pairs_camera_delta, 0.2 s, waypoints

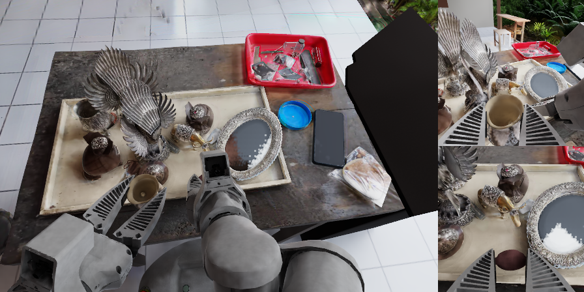R -26 73 549, -15 -16 98, 98 -13 13, 47. L -132 79 433, 27 -49 83, 94 32 -12, 54. Base. Camera 568, 5 -48 -87

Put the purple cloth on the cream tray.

R: position x=-7 y=+4 z=-3 rotation rx=-0.2 ry=-1.3 rz=-1.1 grip=-3 | L: position x=+0 y=+0 z=+0 grip=-19 | base forward=+0 left=+0 turn_left=+0.0
